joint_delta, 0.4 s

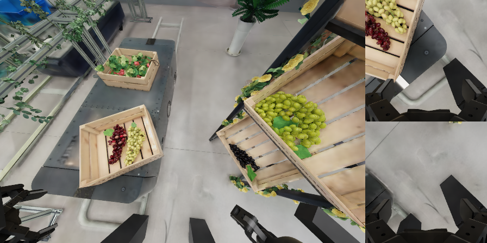R joints -205 -116 116 -89 -90 19, 332 -252 426, -2 2 -100, -68 -73 0, 85. L joints -204 -117 115 -88 -89 17, 328 253 438, 1 1 -100, -67 -75 -1, 85. Camera 449 -77 763, 43 4 -90, 10 -100 0

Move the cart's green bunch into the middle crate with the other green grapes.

L514563511418504468500
